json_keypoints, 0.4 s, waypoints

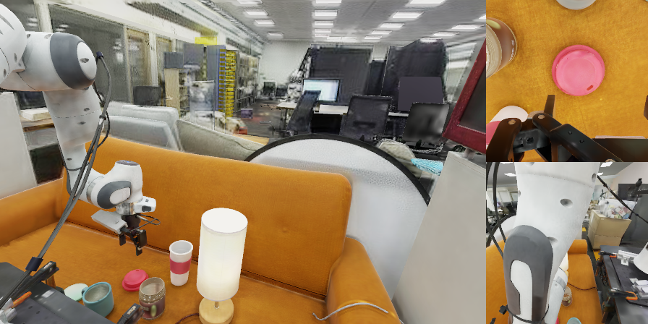R 483 210 162, -7 3 -100, 12 99 2, 88. Camera -42 -433 800, 87 35 -34, 40 -92 6
{"arm": {"points": [491.5, 207.2, 281.8, 476.9, 156.7, 161.2, 489.6, 263.9, 163.0]}}

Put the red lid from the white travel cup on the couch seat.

{"arm": {"points": [486.4, 202.4, 284.8, 474.4, 148.7, 165.3, 483.8, 256.3, 164.8]}}
